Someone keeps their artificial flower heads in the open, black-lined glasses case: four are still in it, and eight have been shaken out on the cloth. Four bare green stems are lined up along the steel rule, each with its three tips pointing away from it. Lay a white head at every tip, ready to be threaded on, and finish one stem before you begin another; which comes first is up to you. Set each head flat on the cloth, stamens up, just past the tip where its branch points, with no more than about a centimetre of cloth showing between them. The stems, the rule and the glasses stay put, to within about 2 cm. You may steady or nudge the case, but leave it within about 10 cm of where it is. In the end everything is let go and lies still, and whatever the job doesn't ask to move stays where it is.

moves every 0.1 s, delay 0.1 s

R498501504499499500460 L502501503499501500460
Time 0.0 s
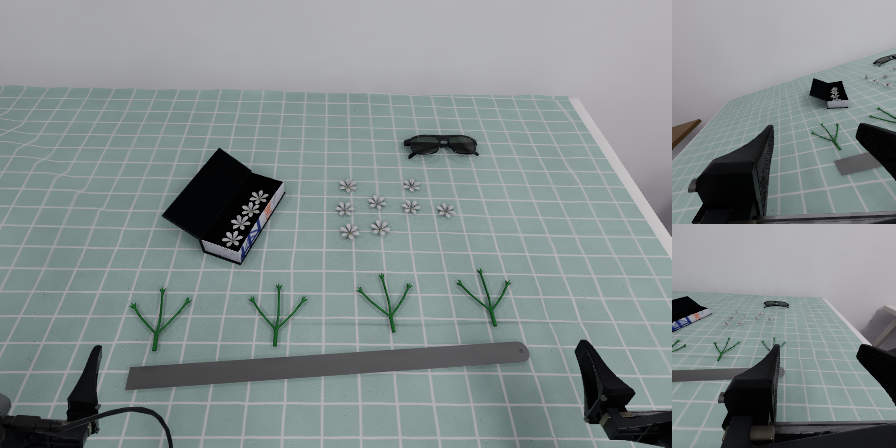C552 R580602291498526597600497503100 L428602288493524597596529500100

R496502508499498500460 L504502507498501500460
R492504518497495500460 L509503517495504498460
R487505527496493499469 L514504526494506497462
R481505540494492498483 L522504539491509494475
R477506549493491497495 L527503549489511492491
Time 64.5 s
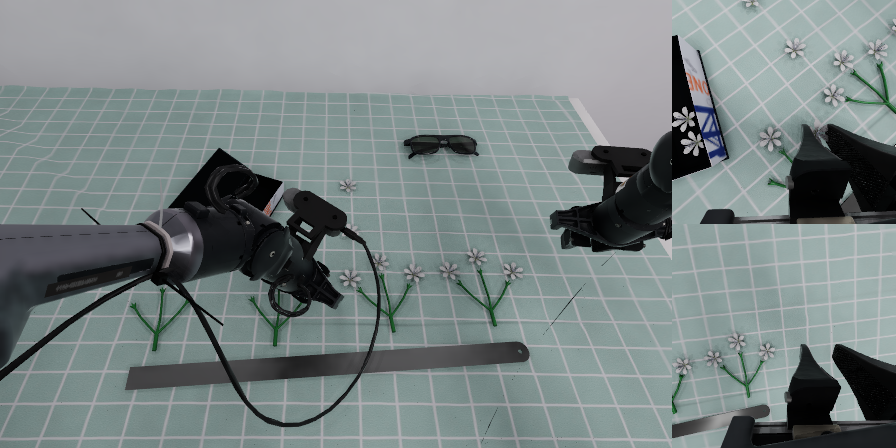C552 R592620336508595532599496488036 L495632325527590534579500438022

L501520502
L500514501
L500508500
L499506500
L499505499
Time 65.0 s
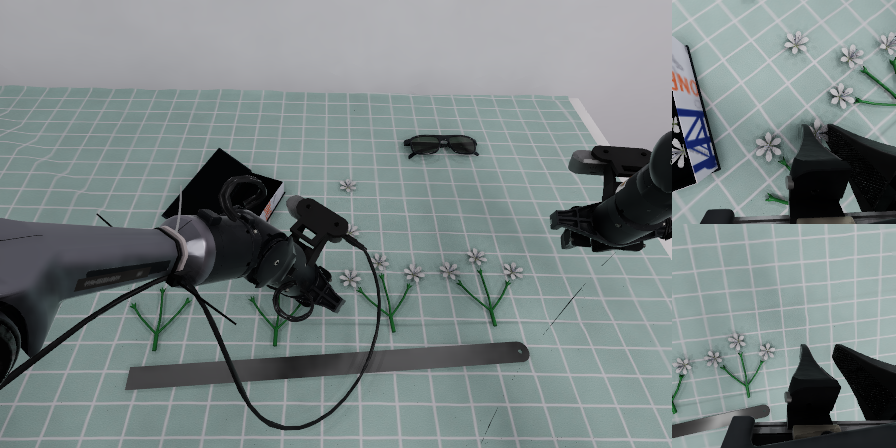C552 R592620336508595532599496488036 L496636326527590535579500438022

L499505499
L499505499
L499505499
L500503500
hold
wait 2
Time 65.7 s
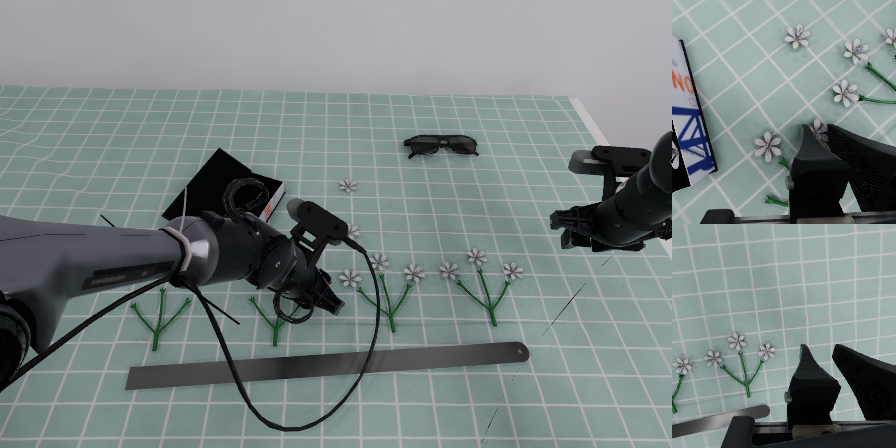C552 R592620336508595532599496488036 L495637326526590534579500438022

hold
R494500503500498501500 L500493500501500499515
R487500506500496501500 L500486501502500498515
R470502514501491501500 L496475499503499497509
R456505520502487500500 L491467498503498497500
R440508527503484501500 L472470501500493500500
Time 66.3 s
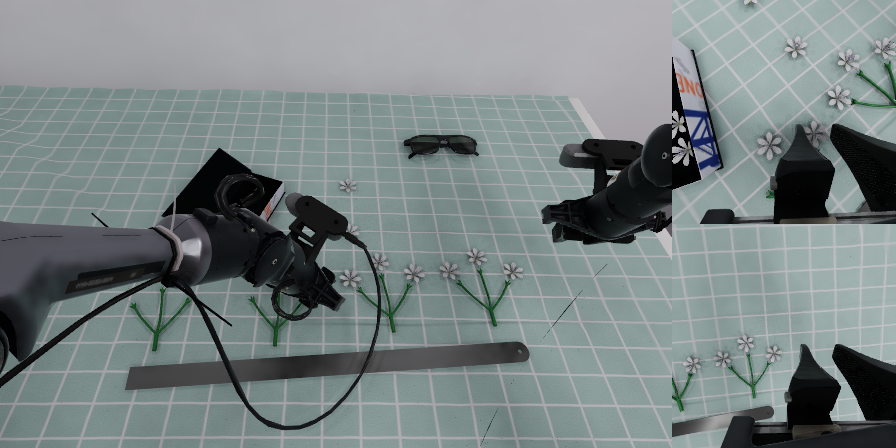C552 R587619339505594534600497494036 L496633326528589536579500439036

R431508533506482501500 L455478505496489503500
R426508537508482502500 L434484506495483503500
R424508538509482503500 L422487506497479502500
R424508538509484503500 L417488506499476501500
R425508538509485504500 L417489506499475500500
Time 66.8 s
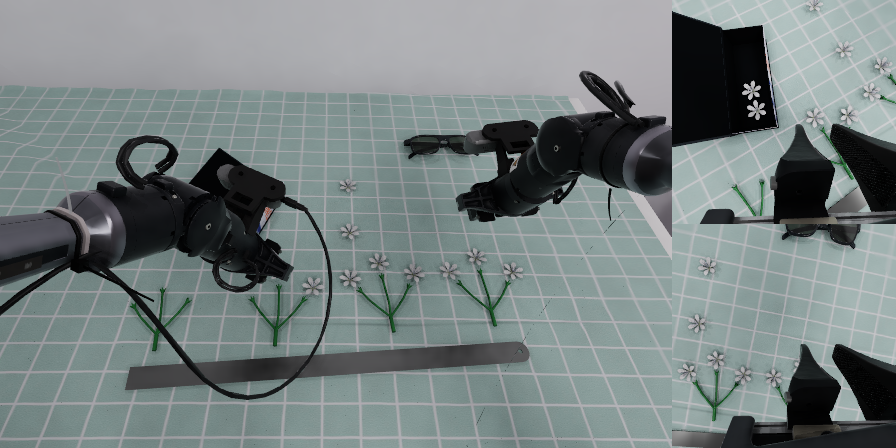C552 R558621353493590542598498520036 L473624330518590540590501456036

R424508538509486504500 L416489506500474500500
R424508538509487504500 L416490506500473500500
R426509536508488504500 L419490505500474500500
R428511535506490504500 L422491505500475500500
R440514530504492503500 L434492504500478499500
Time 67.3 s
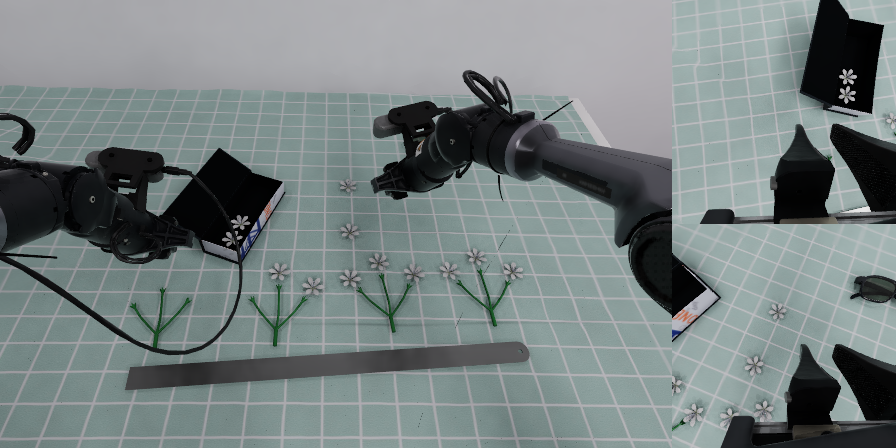C552 R526624369479584551592500539036 L437621334501590544600503492036

R452518524502494502500 L445491506501482499500
R472521513500497501500 L462494505501487499500
R485521507 L475497503500491499500
R495515502 L488498501499495499500
R498509501 L495498501
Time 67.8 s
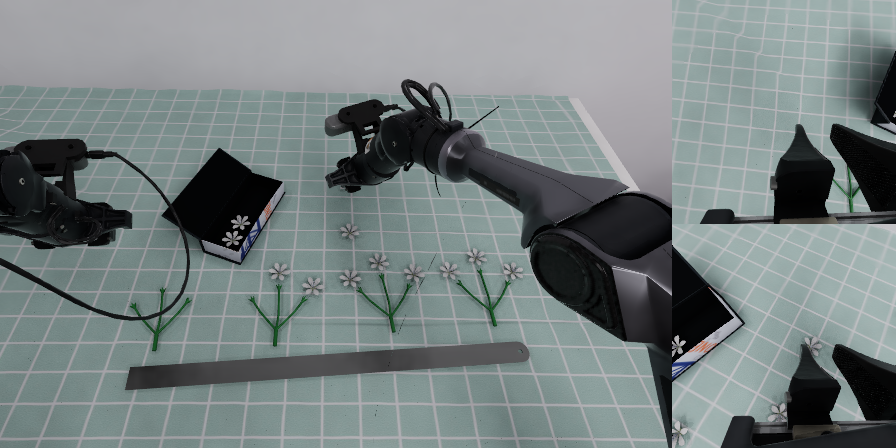C552 R511630377473581552589500546036 L418619335491589545599503513036

R498505500 L499498501
R498504500
R499505500
R499504499
R499503499
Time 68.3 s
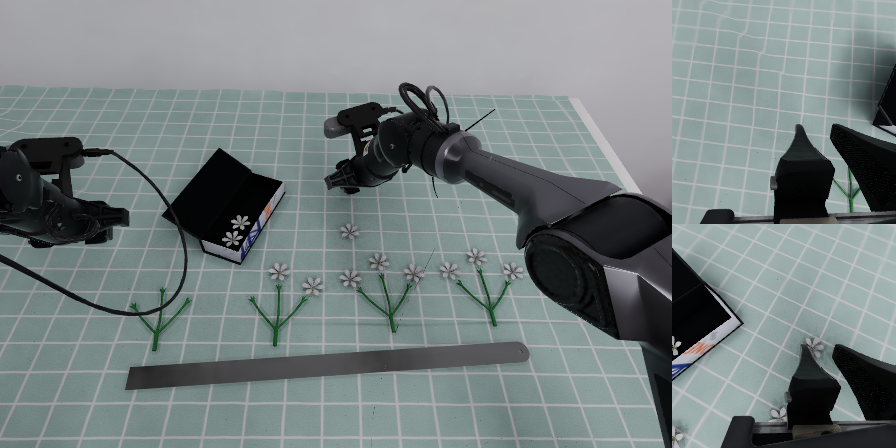C552 R510631378473581552589500546036 L418619335491589544599503514036

hold
hold
hold
hold
R499508503
R498515505
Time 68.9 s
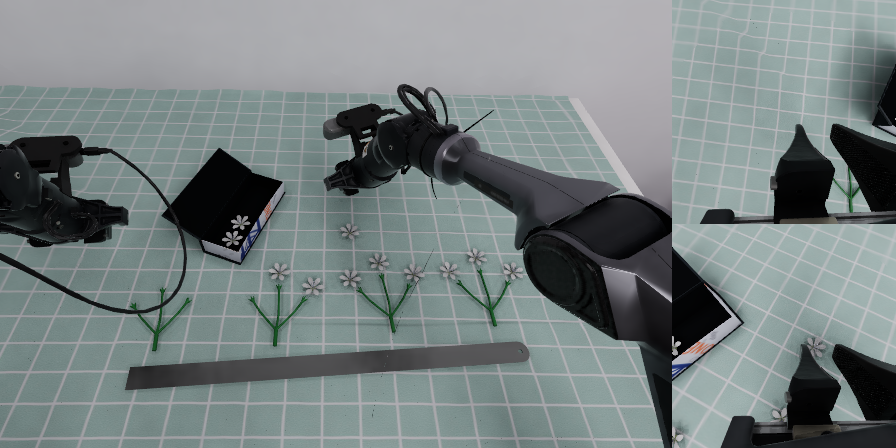C552 R510632378473581551589501546036 L418619335491590544599503515036

R497516506
R497513505
R498505504
R498500503
hold
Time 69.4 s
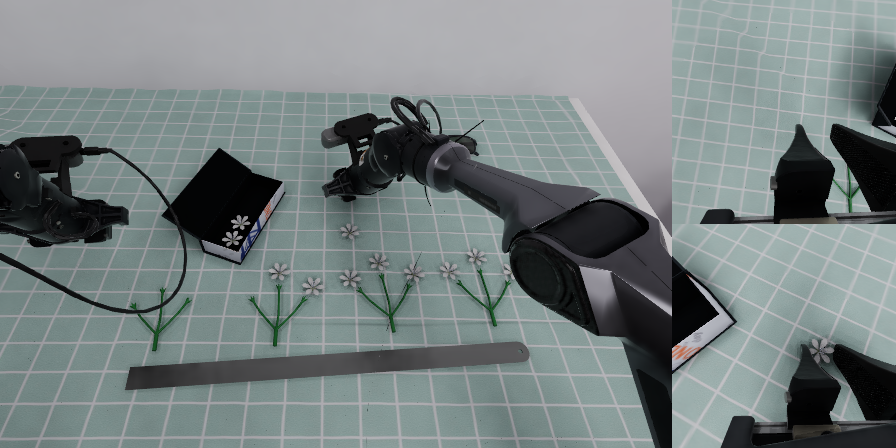C552 R509637379473582551589501546036 L418619336491590544599503515036

hold
hold
R500500501500500500479
R500499500501500500479
R500492500501500501489
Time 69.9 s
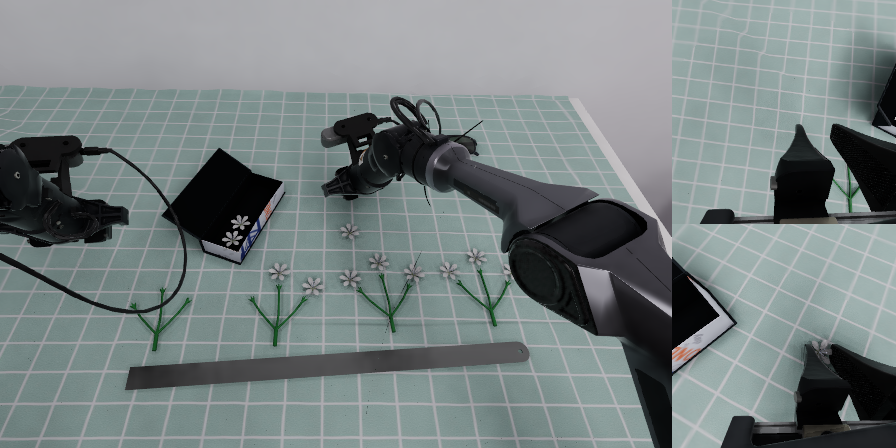C552 R509637379473581551589501546024 L418619336491590544599503515036

R500486500502499501493
R499477494501499501493
R498468489501499501493
R485471472500497499490
R473479457498496498490
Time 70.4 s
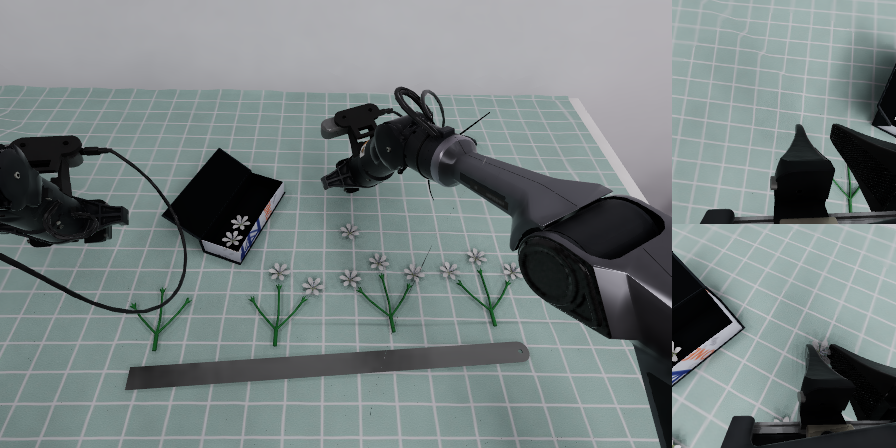C552 R508630378471580553589501546022 L418619336491590544599503515036

R460490439497494498490
R454496429498493497490
R453498425500493498490
R453497427502493500490
R454497430503492501490
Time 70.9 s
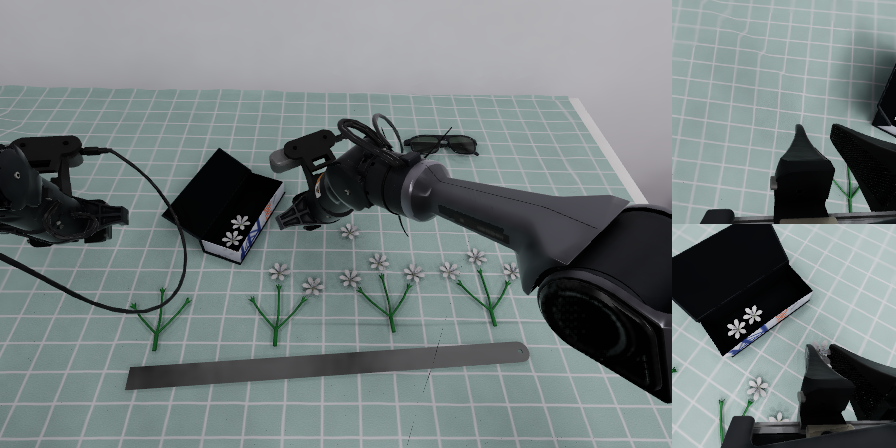C552 R490628352469582548584501554022 L418619336491590544599503515036

R455498433502491502490
R462502444502491502490
R468505454501491502490
R481508474501494501490
R490511489501496500490
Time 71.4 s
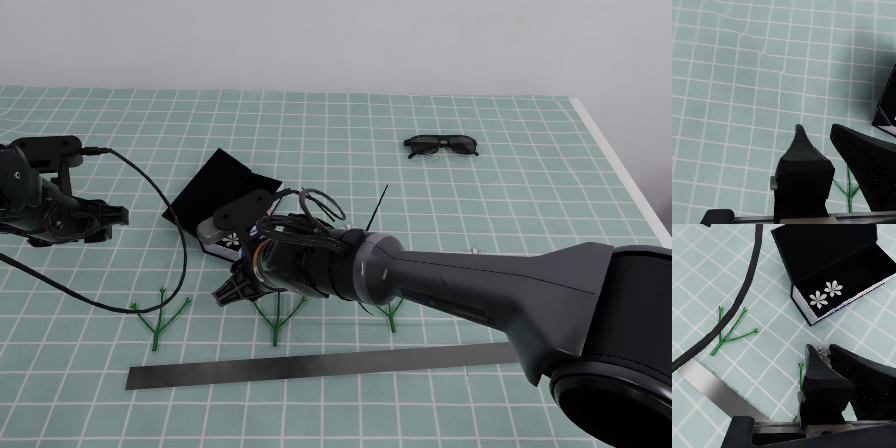C552 R472629327461580545577502564022 L418619336491590544599503515036

R498509498
R503508500
R504505500
R504503500
R504503500
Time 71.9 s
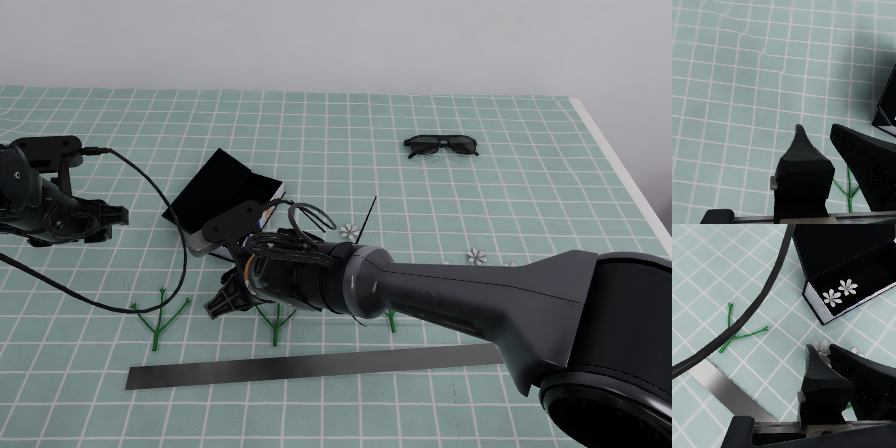C552 R470631325459580544575502566022 L418619336491590544599503515036

R504503501
R503502501
R502501500
hold
hold
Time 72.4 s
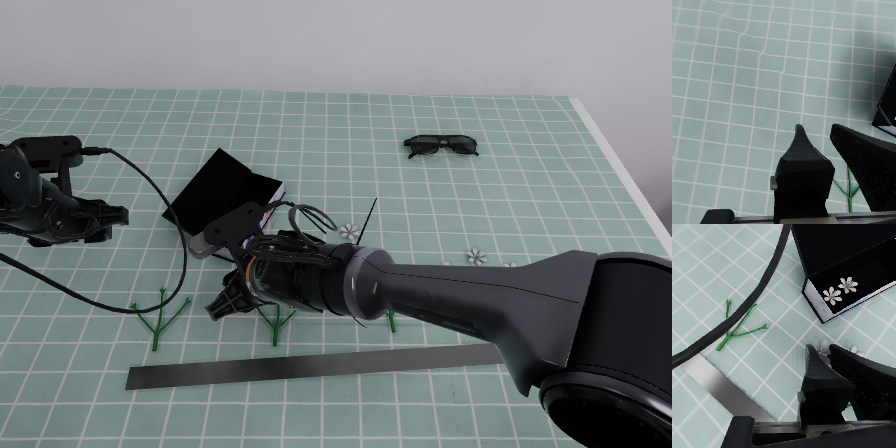C552 R470631325460580544575501566022 L418619336491590544599503515036

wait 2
R498506502
R496513504499501499490
R495516504
R495513504
R496505504
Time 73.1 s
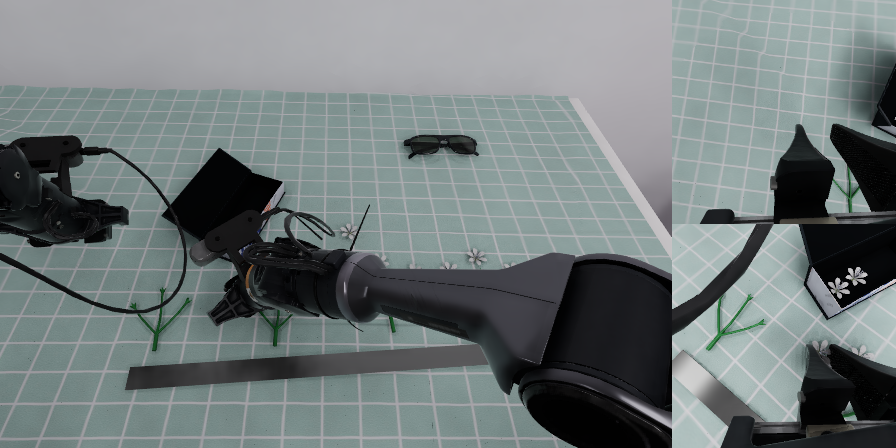C552 R470636325461581543575501566022 L418619336491590544599503515036

R496499503
R496499503
R497499502
R497499502
R497499502
R498499502
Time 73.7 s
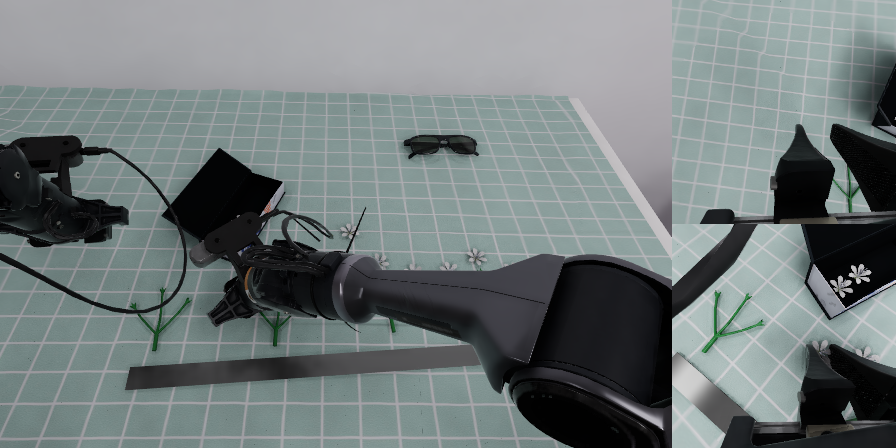C552 R470637325461581544575501566022 L418619336491590544599503515036

R498499501
hold
hold
hold
hold
R500493500500500500515
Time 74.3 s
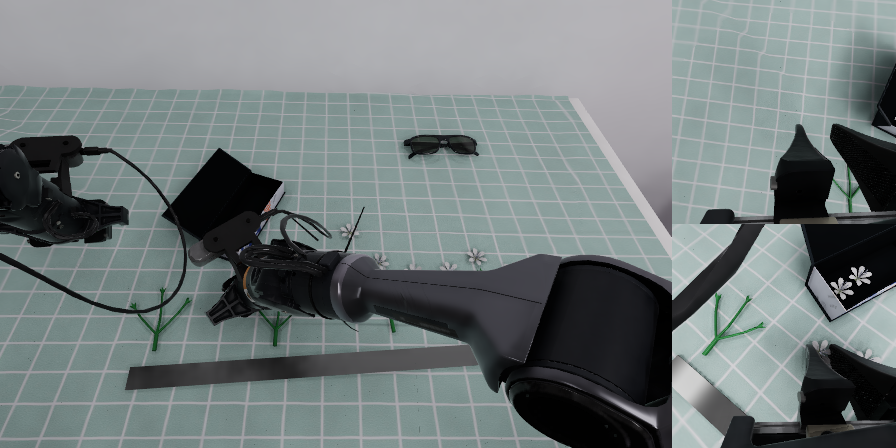C552 R469637326461581544576501565022 L418619336491590544599503515036

R500488500501500501515 L500500499
R505478497501500501509 L503496500500501500500
R509470494501500502500 L506491500500502500500
R526470483500499499500 L524492503500508499500
R541477473497498497500 L542493506500513499500
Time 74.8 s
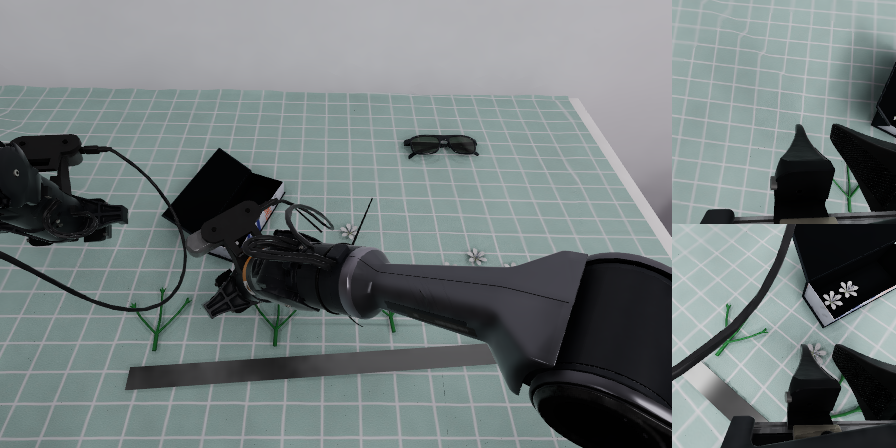C552 R470630325459579545575501566036 L418618336491590543599503514036

R556486463496496496500 L565498510499520499500
R563491459496494498500 L579502511498524500500
R566493457497494500500 L586507512497526500500
R565493457498494502500 L588510511496526501500
R564494457500495502500 L587511511496525501500
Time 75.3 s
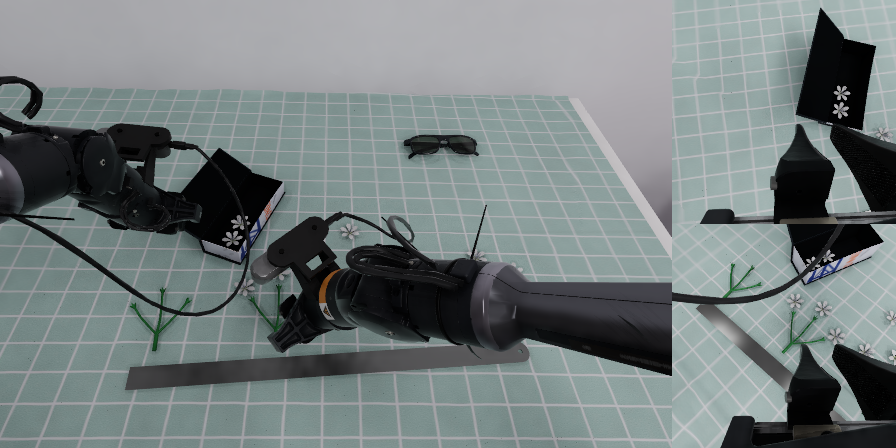C552 R493623310458582539571502571036 L446618341505590542599501486036

R564494457501495502500 L587510511496524502500
R565495457501497501500 L586510510496523502500
R565495457502498501500 L586510510497522502500
R562496459 L584512509497520503500
R560498461 L582513509497518503500
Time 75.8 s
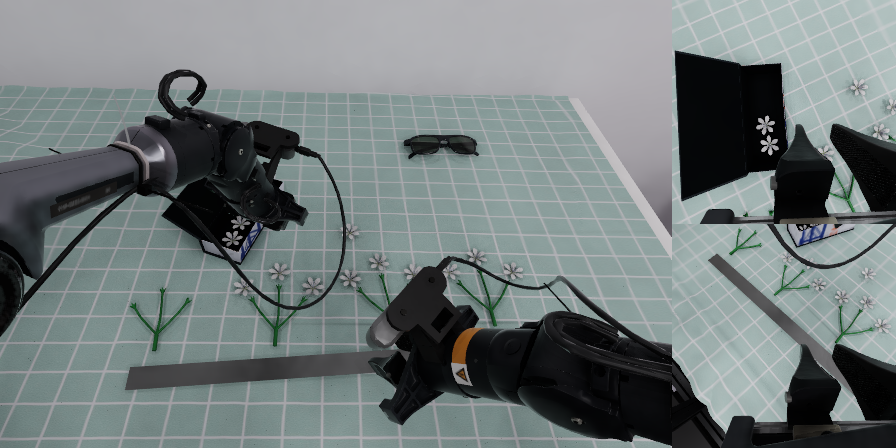C552 R520619293454580539567502575036 L483623347517592534590499456036

R551500466500501500500 L569515507498515503500
R544503469 L556517506499512502500
R532505477 L534518504499508502500
R523506483499501498500 L518516502500505502500
R513506489 L507510500500503502500
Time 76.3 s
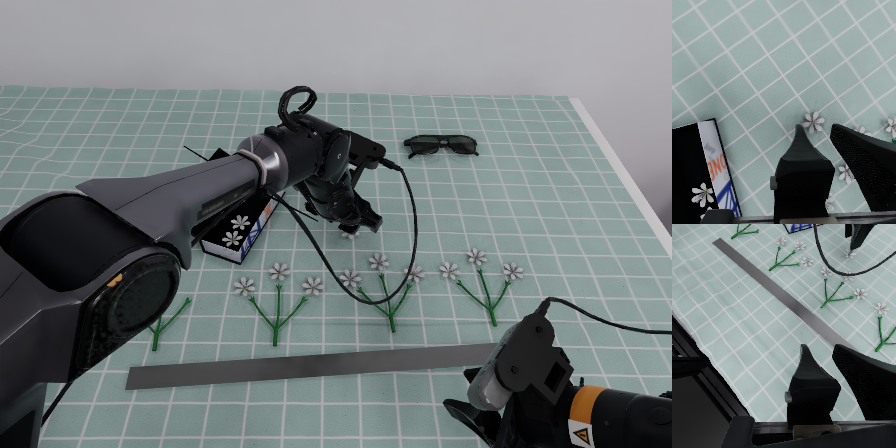C552 R537617282453578541567501574036 L508630351521594528582499443036

R508505493 L503503499
R505505495 L503499499
R505506495 L503498499
R504506495 L503497499
R504506495 L503497499
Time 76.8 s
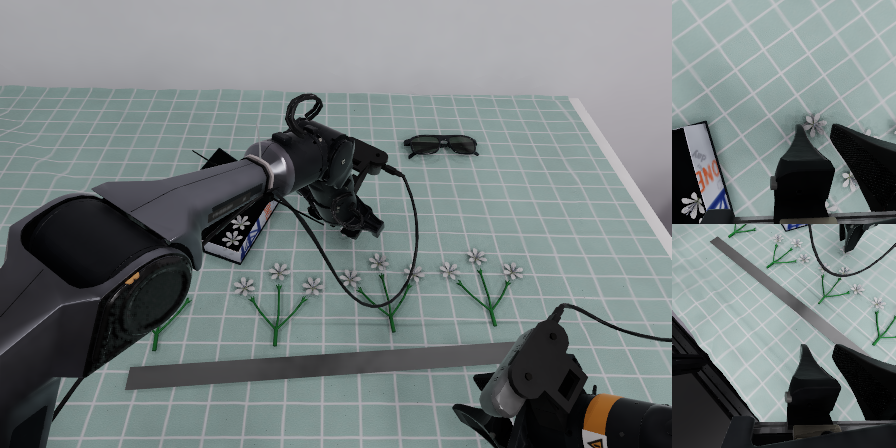C552 R539617281454578542568501573036 L508633351521594527582499442036

R503504496 L502498500
R502502497
R501501498
hold
hold
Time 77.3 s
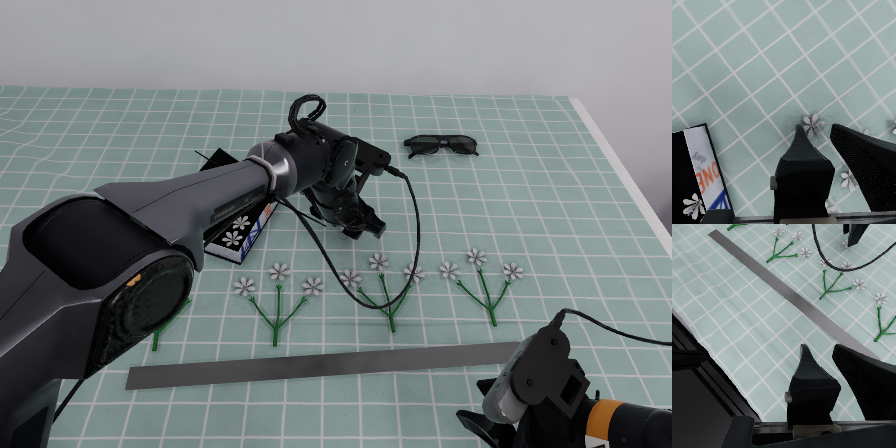C552 R540618280455579541568501573036 L509632351521594528581500441036

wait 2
L501506501
L503514502
L503517503
L503518502
L502512501
L501507501
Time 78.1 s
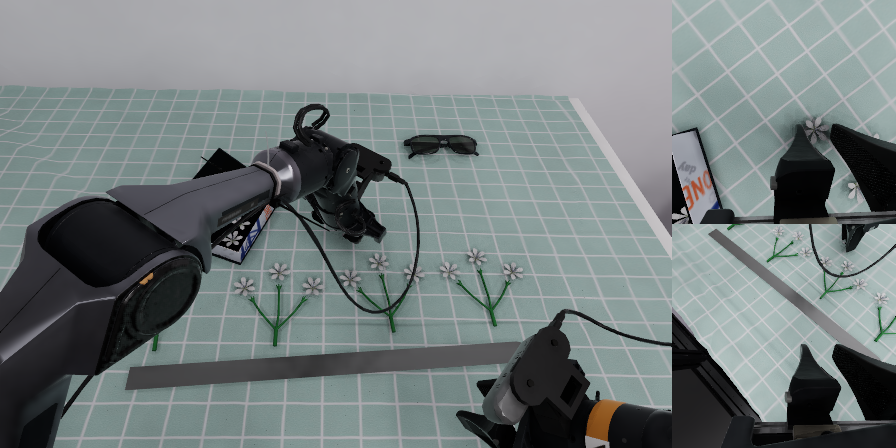C552 R540618280455579541568501573036 L509636352521594528580500440036

L500505500
L500505500
L500505500
L500505500
L499504500
L499503499
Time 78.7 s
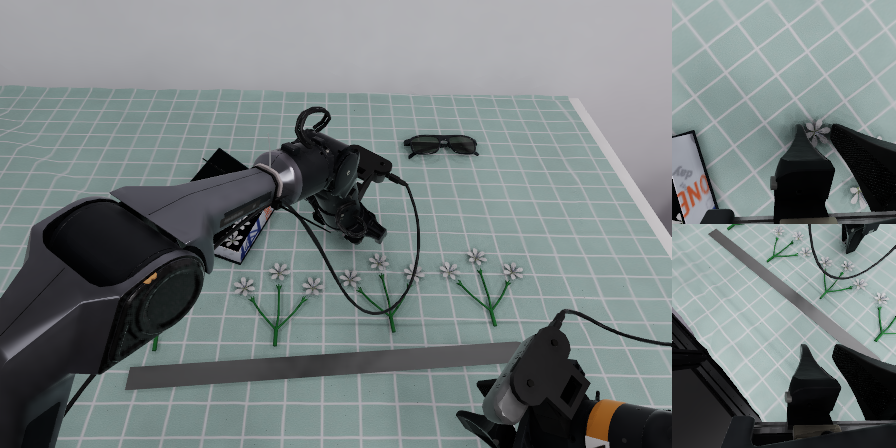C552 R540618280455579541568501573036 L510637352521594528580500440036

L499502499
L499502499
hold
hold
hold
L499500500500500500479
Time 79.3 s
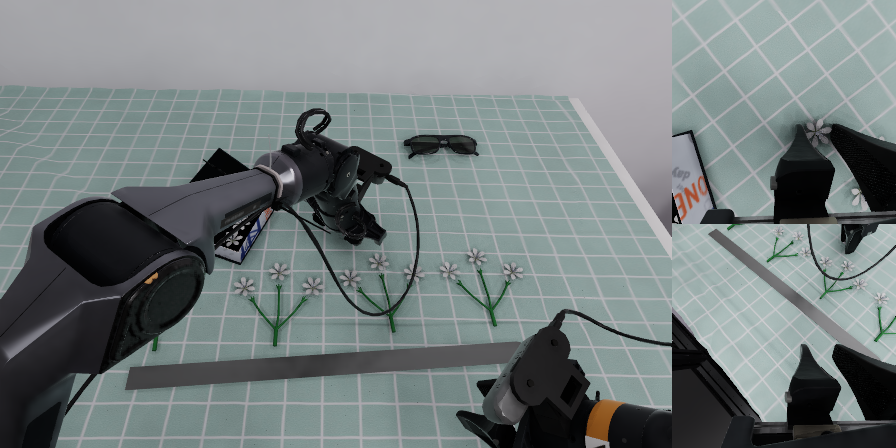C552 R540618280455579541568501573036 L510637352521594528580500440036

L500499500500500500479
L500493500501500499490
L499487500502500499493
L495476496502499499493
L491466494502499499493
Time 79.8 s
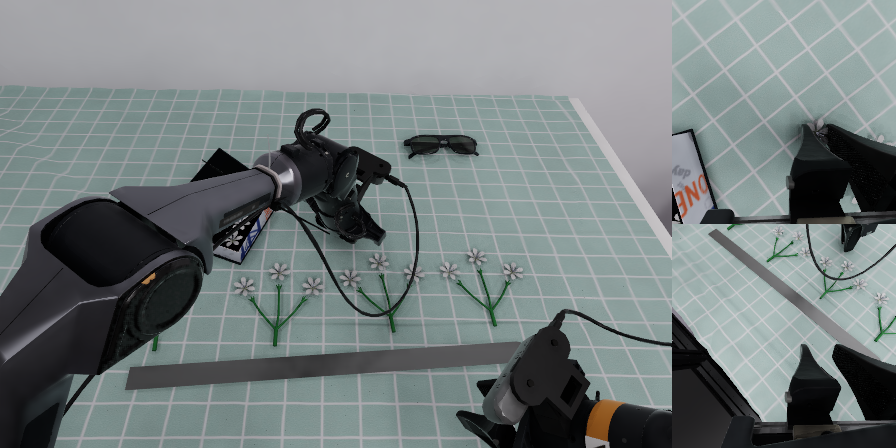C552 R540618280455579541568501573036 L509637351521594528580500440022

L471466490500495500490
L452473487498492501490
L431483481497487501504
L420488478498484500500
L418490477500481499490
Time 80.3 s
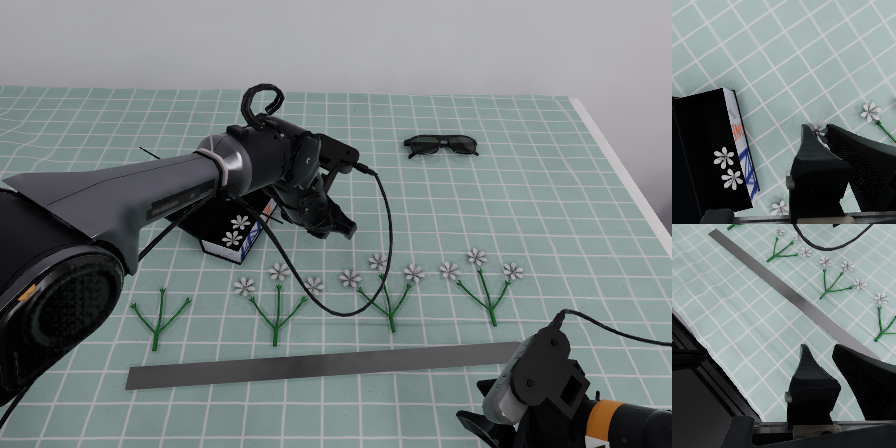C552 R540618280455579541568501573036 L493627345517594528585500447022

L420490477502480499490
L420491478502478499504
L420492477502477499500
L422496479502477499490
L426499480502477499490
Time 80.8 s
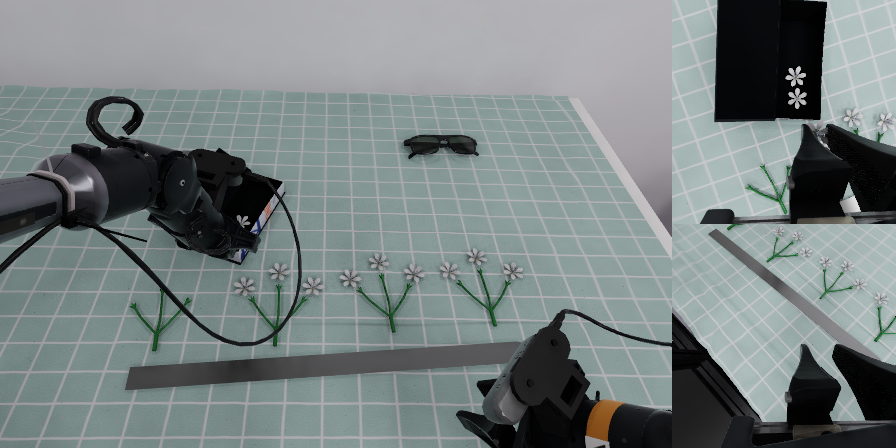C552 R540618280455579541568501573036 L459625334508595531597500474022

L442508486502481499504
L456515491502485499500
L476516497502491499490
L489514501502495499490
L497509503502498499504
